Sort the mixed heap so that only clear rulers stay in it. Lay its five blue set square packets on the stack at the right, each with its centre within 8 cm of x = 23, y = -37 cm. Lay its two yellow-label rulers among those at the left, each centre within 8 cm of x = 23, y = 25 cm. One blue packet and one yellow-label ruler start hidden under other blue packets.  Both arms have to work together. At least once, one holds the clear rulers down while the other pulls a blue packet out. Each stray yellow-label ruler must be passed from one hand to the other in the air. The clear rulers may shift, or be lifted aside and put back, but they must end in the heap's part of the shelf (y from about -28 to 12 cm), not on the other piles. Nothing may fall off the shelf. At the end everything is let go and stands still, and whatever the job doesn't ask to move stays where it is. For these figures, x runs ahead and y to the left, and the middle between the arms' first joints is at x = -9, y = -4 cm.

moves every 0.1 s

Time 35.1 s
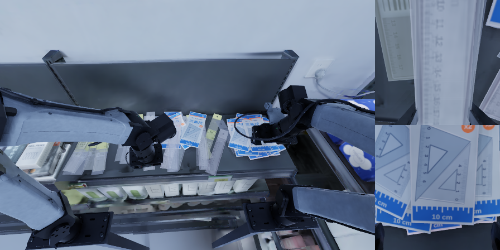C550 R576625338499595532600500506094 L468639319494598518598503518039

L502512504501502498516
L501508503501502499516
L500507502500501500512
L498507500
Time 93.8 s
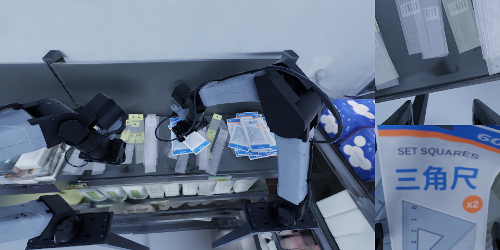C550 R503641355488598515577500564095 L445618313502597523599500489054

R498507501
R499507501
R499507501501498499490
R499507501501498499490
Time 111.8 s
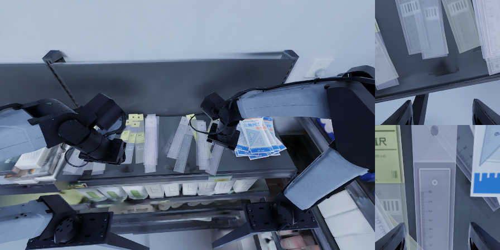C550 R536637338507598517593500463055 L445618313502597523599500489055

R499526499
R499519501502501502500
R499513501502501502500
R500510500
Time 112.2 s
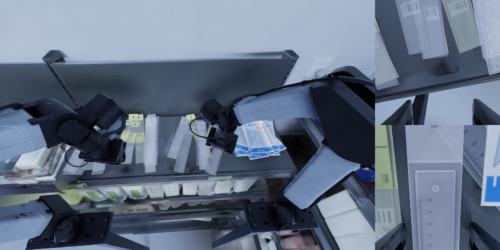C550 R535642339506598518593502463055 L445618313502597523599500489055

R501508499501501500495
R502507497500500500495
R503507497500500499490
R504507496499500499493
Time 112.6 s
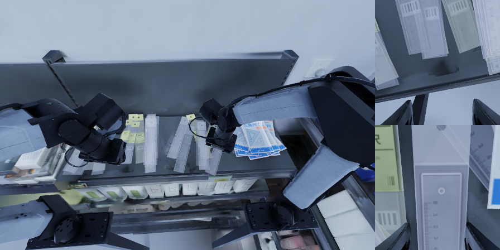C550 R534642340505598520593503463045 L445618313502597523599500489055

R505508495499500499489
R505507495499501499493
R506505494498501498491
R506502494498501499493
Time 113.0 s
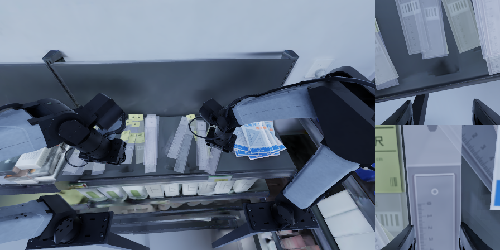C550 R534642340505598521593504463038 L445618313502597523599500489055

R505494495498500499493
R503486496498500499493
R498476497
R492465501
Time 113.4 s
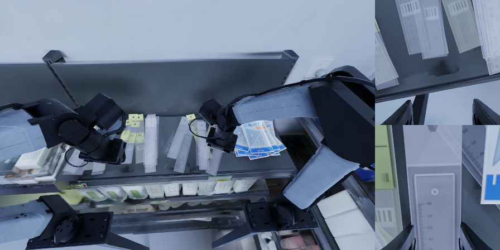C550 R535641339507598518593500462038 L445618313502597523599500489055

R488463504
R489467504
R496478500
R500485498
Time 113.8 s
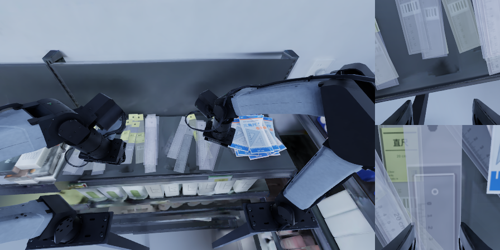C550 R532635340507598518593501463038 L445618313502597523599500489055

R500488499
R498488501
R497488502502500502490
R497488503502500502490
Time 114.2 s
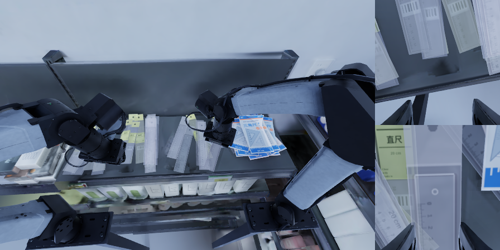C550 R532634339507598517593500462038 L445618313502597523599500489055

R497489503503500502504
R497492502
R499497501
R500500500500500500490
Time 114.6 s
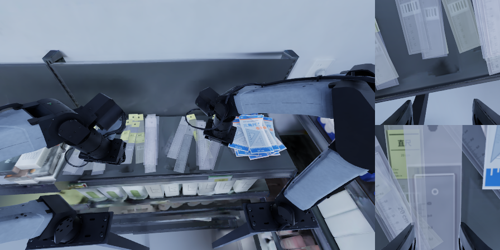C550 R531631340506598519593502462038 L445618313502597523599500489055

hold
R500501501500500500504
R490501503500498500500
R480500504500496500500
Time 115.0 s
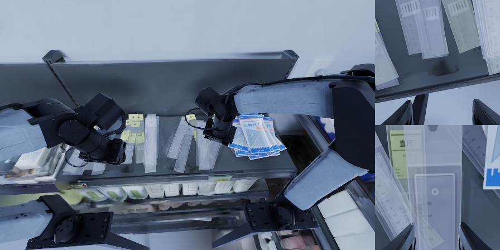C550 R530631340505598520593503463038 L445618313502597523599500489055

R456502507499490499490
R439506508498486497504
R427510509497482496500
R424510510497481496500
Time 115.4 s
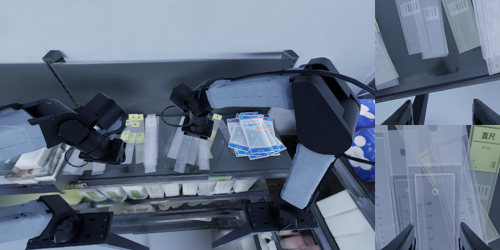C550 R508629345501598522597504478038 L445618313502597523599500489055

R431517508497481495490
R438526507497481494490
R461536501497485494504
R479541499497489494500
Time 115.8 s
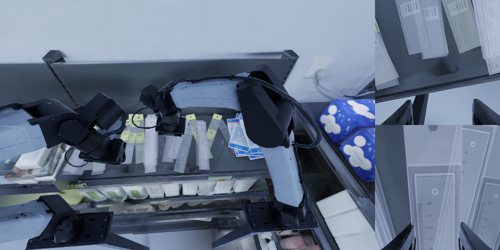C550 R487635348499598522600502494038 L445618313502597523599500489055

R495535497497493494500
R498527500498495496500
R498518501499496498517
R498513501499497499517
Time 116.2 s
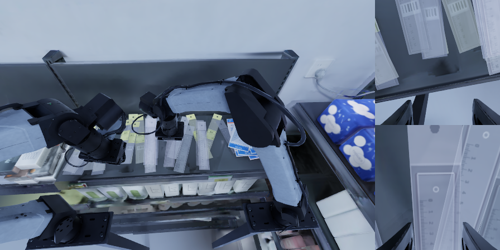C550 R487640347501598520600499497048 L445618313502597523599500489055

R498512500499497499512
R499512500499497499500
R500512500499498498500
R500512499499498498500
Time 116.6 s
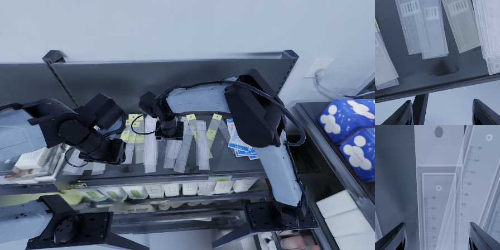C550 R486640348501598520600499497054 L445618313502597523599500489055

R501508499499498498500
R500502499
R502484498
R503471497499500500500
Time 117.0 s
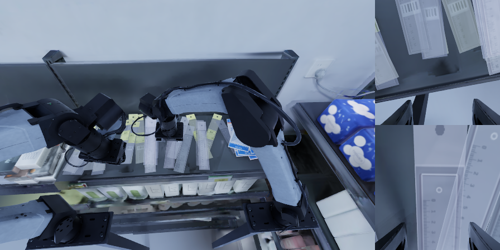C550 R486641348502598519600498499054 L445618313502597523599500489055

R517464486498504500500
R530459476498507501500
R551465460496512501509
R563474449495516502509
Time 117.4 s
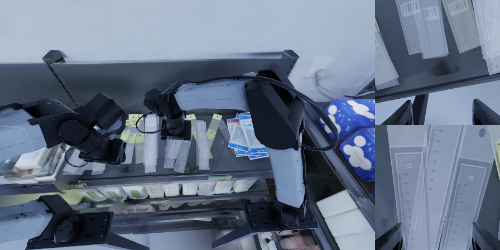C550 R496632341504598518600497494061 L445618313502597523599500489055

R567488445494518502509
R563498446494519503505
R545501459496517504500
R530501470497514505500
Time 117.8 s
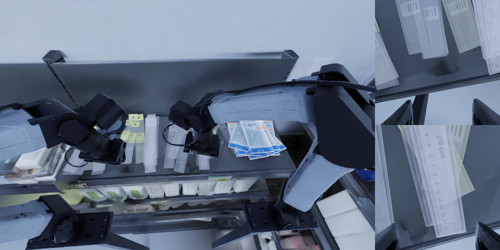C550 R517631325508599512598494479067 L445618313502597523599500489055

R512499483498510505500
R504498490499506505500
R501497493499504504500
R501497494499503503500
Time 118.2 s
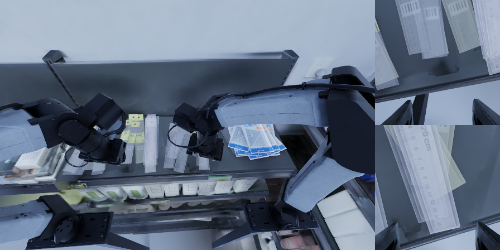C550 R518632324506599512597497475067 L445618313502597523599500489055

R502497493499503502500
R502497493499503502500
R502497494
R502498496
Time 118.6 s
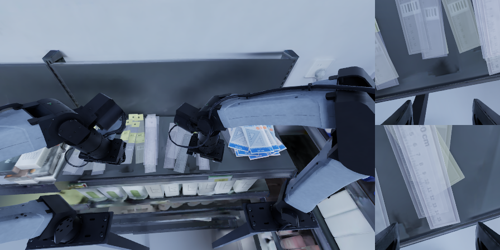C550 R518631322504599512596499472067 L445618313502597523599500489055

R502500498
R502501499
R502501499
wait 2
R501504500
R500509500
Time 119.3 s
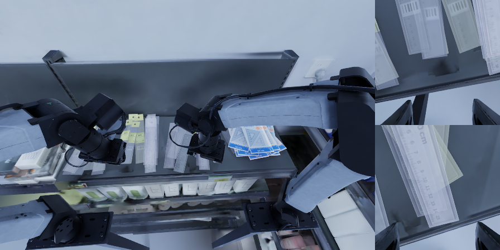C550 R519631322505599511596498472067 L445618313502597523599500489055

R499519501500499500505
R496528502500498500505
R494532503
R493532504
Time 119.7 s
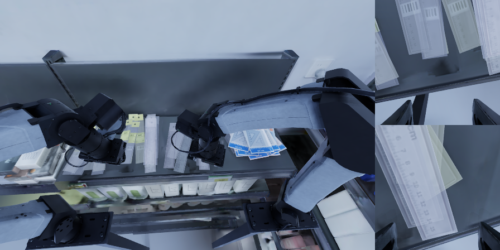C550 R520638321506599510596497472072 L445618313502597523599500489055

R492525504
R492520504501498502500
R493515504501498502500
R495512503
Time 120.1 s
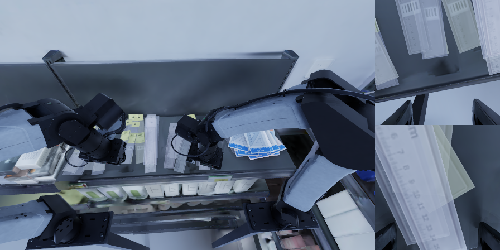C550 R519642322505599511596498472072 L445618313502597523599500489055

R496509502500498500495
R497508502500498500495
R498508501500498499489
R498508501500498499492
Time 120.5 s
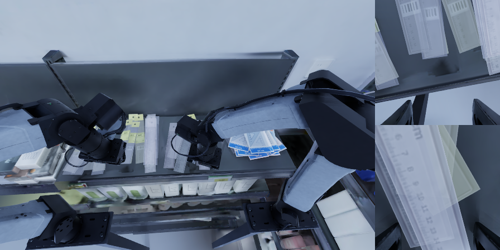C550 R518643322504599511596500472062 L445618313502597523599500489055

R499508500499498499489
R499508500499498499493
R500508500499498499492
R501508499499499498495
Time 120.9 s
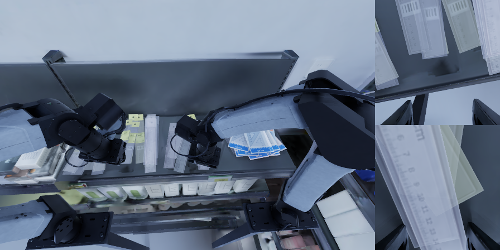C550 R518643322503599511596500473050 L445618313502597523599500489055

R501508499
R502508499
R502508498
R502508498
R502508498
R502508498
R502508498
R502508498
R502508498
R502508498499500499493
R502508498499500499493
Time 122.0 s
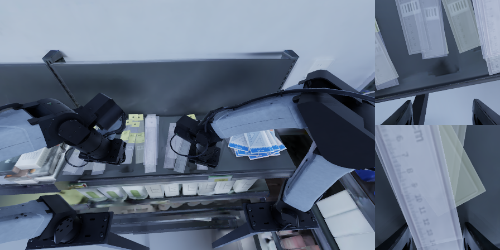C550 R517643322503599512596500474045 L445618313502597523599500489055

R503508498
R503508498
R503508498
R503508498
R503508498499500499494
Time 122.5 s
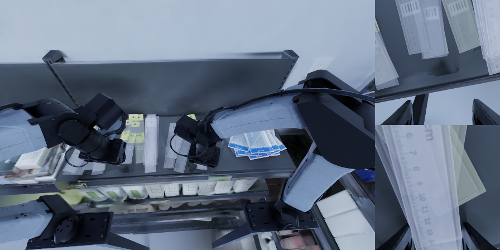C550 R517643322503599512597500474043 L445618313502597523599500489055

R503508498499500498494
R503506498499500499488
R503505498498500499489
R502498499498500499487
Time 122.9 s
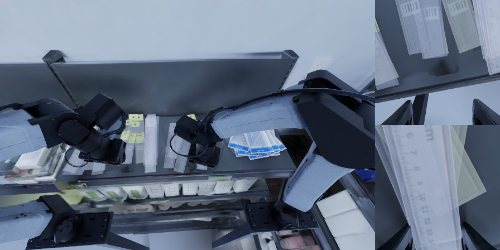C550 R517643322503599512597500474043 L445618313502597523599500489055

R501491499
R497481501
R495471503
R493468505
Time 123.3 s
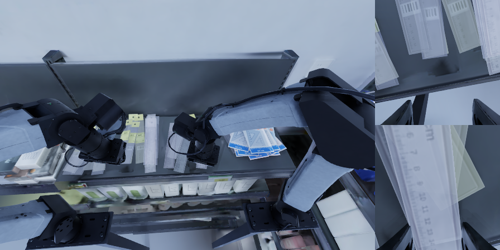C550 R516640323504599510597499474042 L445618313502597523599500489055

R493470505
R498478503
R500484501
R501487501
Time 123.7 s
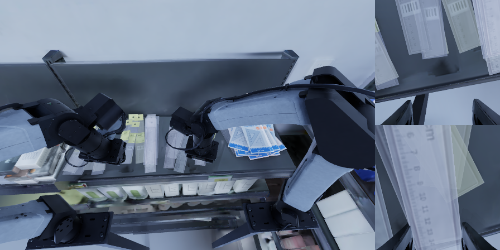C550 R515636323505599509597497474042 L445618313502597523599500489055

R499488502
R498488503
R497488503
R497489503
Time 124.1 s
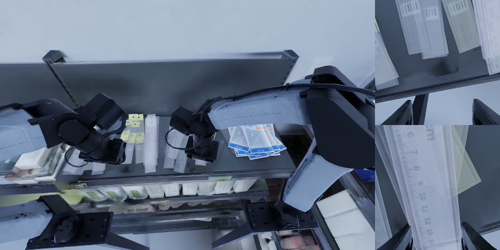C550 R515636323506599509597497474042 L445618313502597523599500489055

R498490503
R499492502
R499495502
R499497501
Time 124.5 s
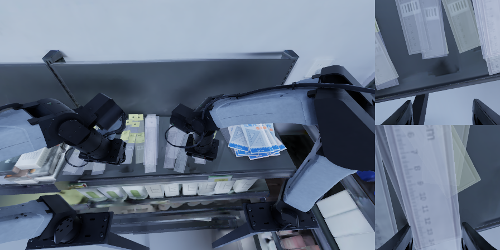C550 R515633323504599510597498474042 L445618313502597523599500489055

hold
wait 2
R490500500501498500490
R480500499501497500490
R457502499501492499490
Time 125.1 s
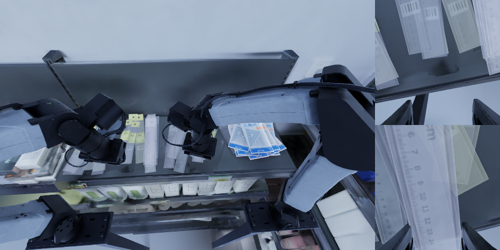C550 R511631324502599512597501477042 L445618313502597523599500489055

R440509496501488498490
R439520495500488496490
R448526494500489495490
R471530496500493495490
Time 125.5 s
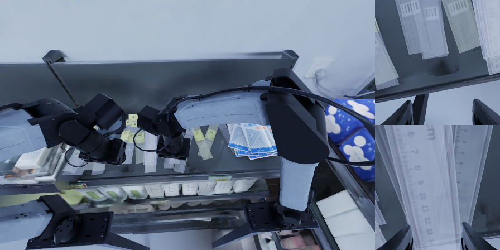C550 R489634323499599512599503489042 L445618313502597523599500489055

R488531498500496495490
R500527499501498495490
R501522501501499496490
R502519500501499496514
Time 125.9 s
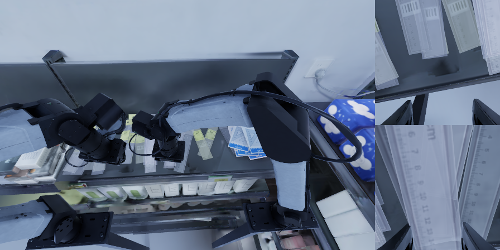C550 R487637323499599512600502491043 L445618313502597523599500489055

R504517500501499496513
R504511500501499496510
R505505499501499496500
R507492503501498496500
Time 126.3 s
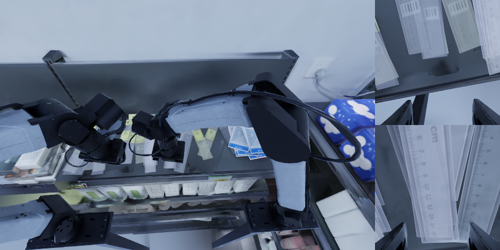C550 R487637323500599512600501492054 L445618313502597523599500489055

R510479507501497496500
R521474524502493497500
R532473539503489498500
R547483556503484498500
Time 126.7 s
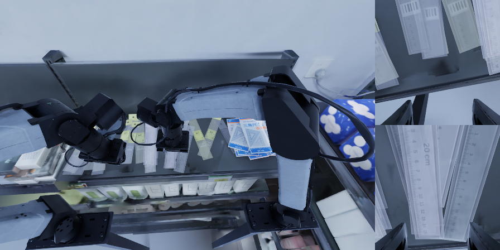C550 R492629331499599513600502497054 L445618313502597523599500489055

R553494563503480497500
R554508560502476496500
R548514557501474497500
R533514543501476498500
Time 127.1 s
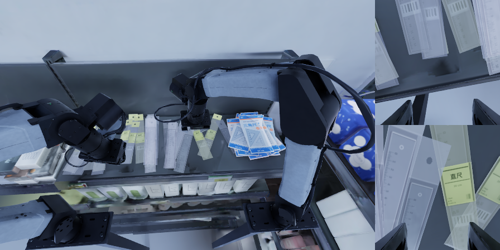C550 R511628352499599515599499512054 L445618313502597523599500489055

R521513531501479499500
R507513514500484500500
R499513504499489500500
R497514499498493500500
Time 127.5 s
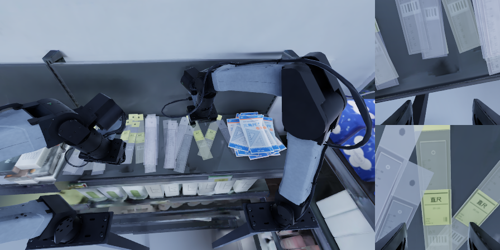C550 R515628358497599517597499525054 L445618313502597523599500489055

R498514499498496499500
R499514498
R499514498
R500514498
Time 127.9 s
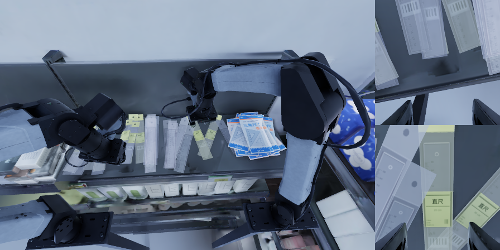C550 R514628358496599517596499528054 L445618313502597523599500489055

R501512498
R501507498
R500502499
hold
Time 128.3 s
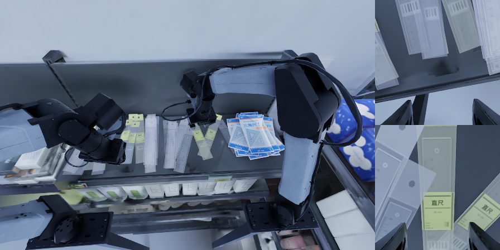C550 R514631358497599515596499528054 L445618313502597523599500489055

hold
R501502496498501499500
R502504493496501499500
R505511485490501496500
R508518478486500494500
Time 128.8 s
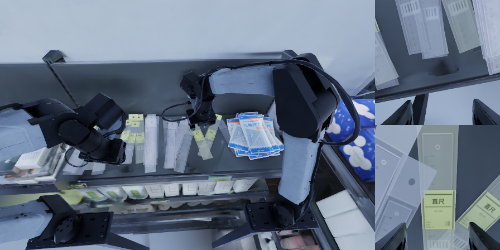C550 R515633356498599511596498528054 L445618313502597523599500489055

R508523476485501493500 L501500500
R507522479486501494500 L503500500501501500500
R503519485491501497500 L517498502504502500500
R502517490494501498500 L532496503506503499500
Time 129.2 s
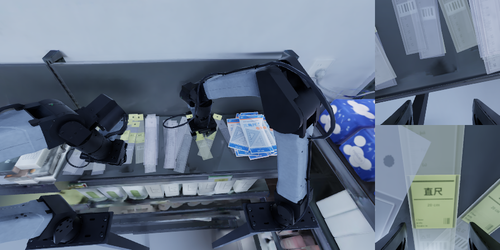C550 R517641351504600499596496529054 L447619312503597524599501486055

R501513494 L553493507511503498507
R500511496 L567488513515502497507
R499508497 L577487518518500495508
R500507497 L579489522520499494505
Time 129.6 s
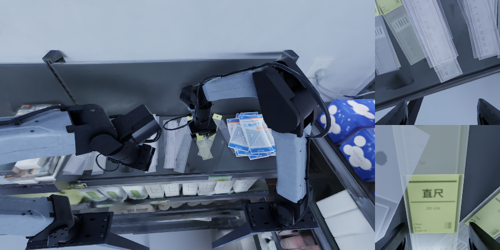C550 R517643350504600498596496529054 L468618313505594533597503475064

R500507497499501499496 L579494525521498493507
R500508497 L579497528521499492505
R500508497499501499491 L576498529520500492507
R500508496499501500493 L572497529519501491500
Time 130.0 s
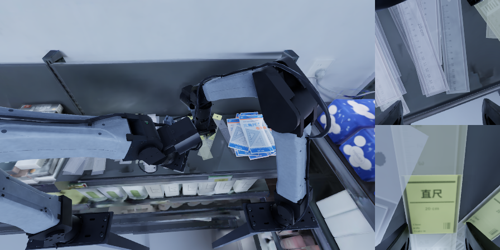C550 R517643351505600498596496529047 L492621318510588547596504472073

R500508496499501500490 L555495524516500492500
R499508496498501500493 L540494518513500493500
R499507496498501500492 L522492513509499495500
R499505495498501500494 L513492509507499497500
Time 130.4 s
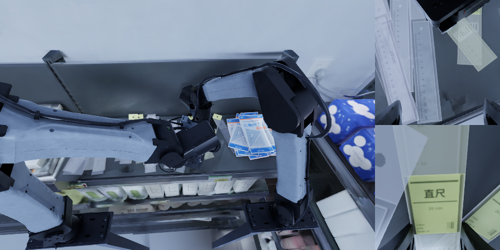C550 R518643351505600498596496529040 L503621322515583554596502471074

R501501495498504500493 L508494507505499498500
R503498495498506500493 L506495505504499499500
R506493493498513500490 L505496504504499499500
R509489492498519501504 L505497504503499499500
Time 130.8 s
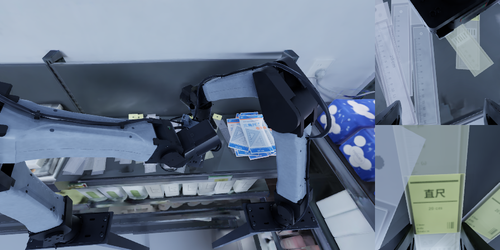C550 R518643351505600499597496524040 L504620323516581556596502471074

R507475490498526501500 L504498503
R505462489498531501500 L503498502
R495450492500535502500 L501499501
R484442497502536503500
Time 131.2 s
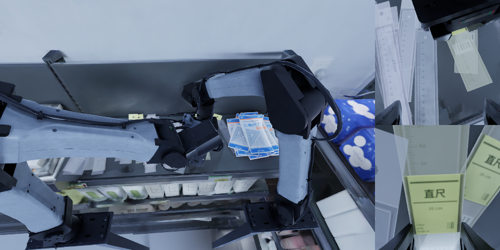C550 R518637348504600494600496498040 L505619324516580558596502472074

R481448500502531503500
R483458496501525502500
R493473492499517500500
R499482492499511499500
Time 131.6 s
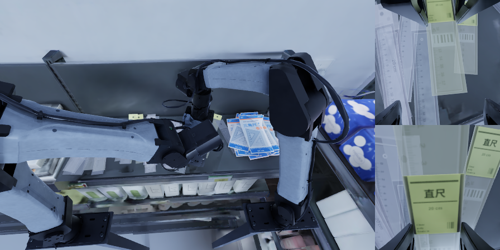C550 R513628349500600496597499477040 L505619324516580558596501472074

R501486495500507499500
R500486497501504500500
R499486499
R499486499
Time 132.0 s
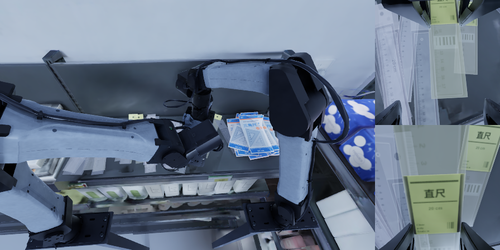C550 R513627348501600495596497473040 L505619324516580558596501472074

R499487500
R499489500
R500492501
R500496501
